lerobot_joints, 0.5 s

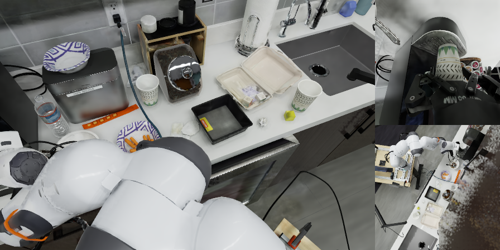R joints 12 43 9 -97 -4 195 -6, 800 310 109, 74 35 -57, -43 90 -1, 88. Camera 166 107 758, 42 -41 -81, -69 -72 0
{"j1.pos": 12.5, "j2.pos": 42.9, "j3.pos": 9.2, "j4.pos": -96.5, "j5.pos": -4.4, "j6.pos": 194.7, "j7.pos": -6.4, "grip.pos": 100}

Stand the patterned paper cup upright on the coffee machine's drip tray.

{"j1.pos": 10.7, "j2.pos": 33.3, "j3.pos": 9.5, "j4.pos": -109.6, "j5.pos": -3.7, "j6.pos": 194.3, "j7.pos": -5.2, "grip.pos": 100}
